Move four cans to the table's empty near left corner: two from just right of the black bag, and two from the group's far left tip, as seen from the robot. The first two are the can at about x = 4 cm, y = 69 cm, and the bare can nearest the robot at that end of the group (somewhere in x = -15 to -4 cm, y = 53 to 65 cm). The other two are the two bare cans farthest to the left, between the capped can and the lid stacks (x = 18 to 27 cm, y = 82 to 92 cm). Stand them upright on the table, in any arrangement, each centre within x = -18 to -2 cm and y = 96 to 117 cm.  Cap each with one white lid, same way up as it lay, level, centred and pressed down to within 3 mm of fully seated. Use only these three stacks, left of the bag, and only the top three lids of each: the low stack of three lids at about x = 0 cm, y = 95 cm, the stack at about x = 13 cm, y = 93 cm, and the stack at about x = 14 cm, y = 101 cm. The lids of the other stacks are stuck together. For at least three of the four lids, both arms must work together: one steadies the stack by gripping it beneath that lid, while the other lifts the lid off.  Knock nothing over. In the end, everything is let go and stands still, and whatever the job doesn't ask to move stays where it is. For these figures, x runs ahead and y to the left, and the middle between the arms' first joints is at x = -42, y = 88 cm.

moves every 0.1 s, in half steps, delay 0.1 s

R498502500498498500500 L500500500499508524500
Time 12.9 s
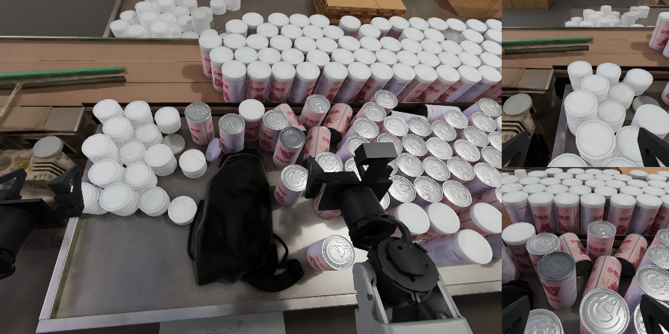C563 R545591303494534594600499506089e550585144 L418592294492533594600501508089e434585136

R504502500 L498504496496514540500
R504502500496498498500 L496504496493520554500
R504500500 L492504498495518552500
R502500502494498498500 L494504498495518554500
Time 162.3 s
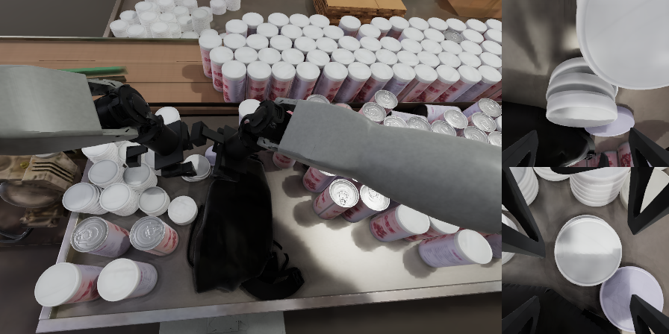C563 R483626315442581503504500600073e599551252 L472625318536593509482497598074e372527256

L506516500
L500518498
L494516498
L494516498
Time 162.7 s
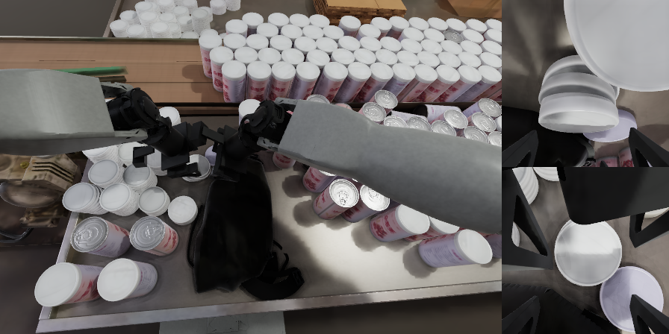C563 R483625315442581503504500600073e599551252 L473628318535593509482497598074e375529258

L498516498
L498514500
L500508498
L500504498
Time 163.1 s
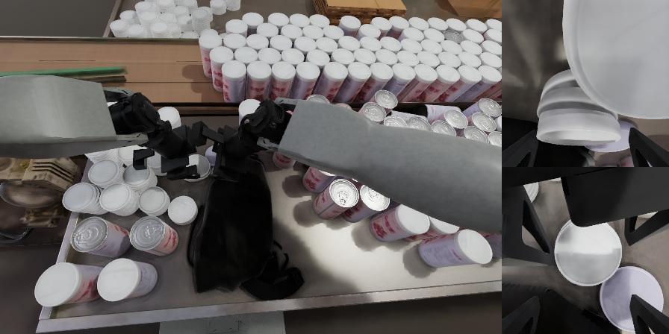C563 R483625315442581503504500600073e599551252 L472631318534594508482498598074e375530257

L500500500500500502495
L500500500500500502495
L500500500500500502494
L498500500500500500494
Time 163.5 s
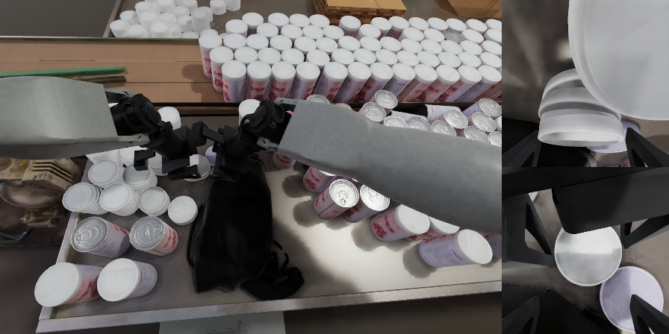C563 R483625315442581503504500600073e599551252 L473631318534594508483498598069e375530258

L498502500500500500494
L498500500500500500494
L498500500500500502494
L498500500500500502495
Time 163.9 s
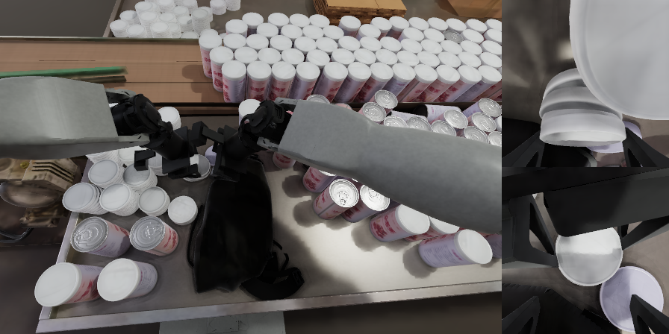C563 R483625315442581503504500600073e599551252 L473631318534594508483498598064e376530258

L500502500500500500495
L498502498500500500507
hold
hold
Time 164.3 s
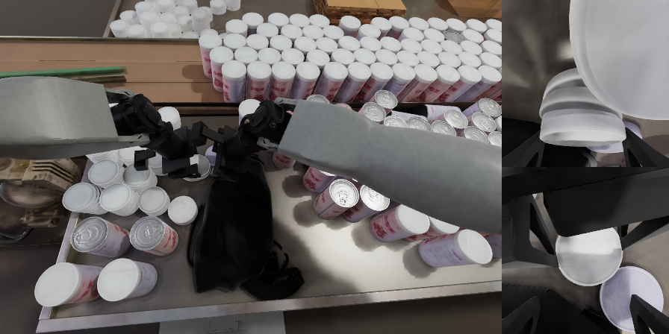C563 R483625315442581503504500600073e599551252 L473631318534594508483498598063e375530258

hold
L498494502
L496488502
L492476502
L488466501
L486442505
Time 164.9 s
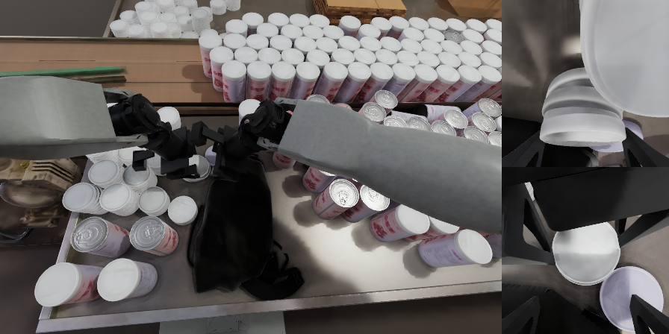C563 R483625315442581503504500600073e599551252 L472630317534594508483498599063e374529257

L486424503
L490440501
L488438501
L482434493500496498500
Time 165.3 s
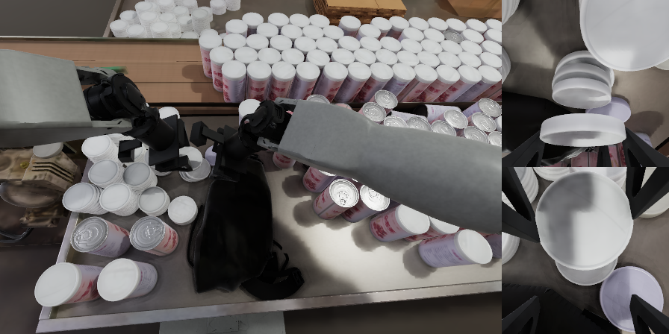C563 R483625315442581503504500600073e599551252 L469619317533594509483497599063e369523256

L483422485
L484450495
L475464484502492496500
L464472462502486494500
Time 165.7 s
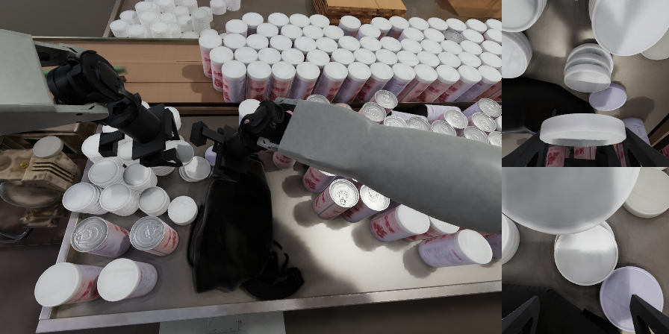C563 R483625315442581503504500600073e599551252 L466608315533594509481497598063e363518252

L454472439498484492500
R496500502500498496506 L440490436498480492500
R492500502502496492506 L444498436500480492500
R490496503505494488500 L448498433500482492500
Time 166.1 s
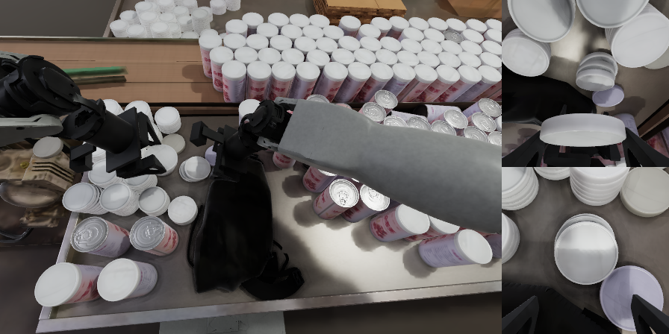C563 R484626315443582503504500600077e599551252 L458603305537592515470496595063e353517241

R486494501502496494500 L471494456500490494500
R482494501503494490500 L468494460500488494500
R484498501505490484500 L467492456502484492500
R478496503507488482500 L458488439501482490500e456502405
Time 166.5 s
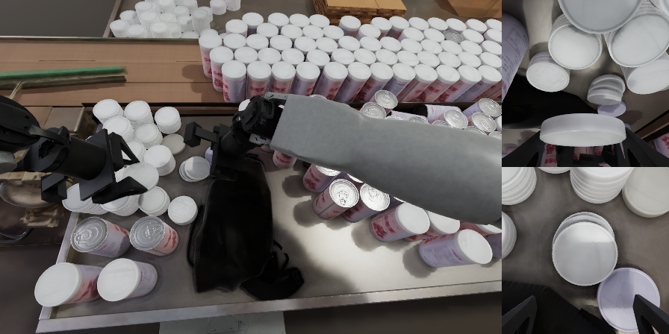C563 R483626316450586502500497600078e597550255 L451603296538590519461496592063e346518228

R478488507505494490500 L463498458498488494500e470506428
R480490507505494488500 L461504452498488494500e472500426
R484498503505492484500 L461500444502486492500
R480496505507490482500 L456492435503482490500
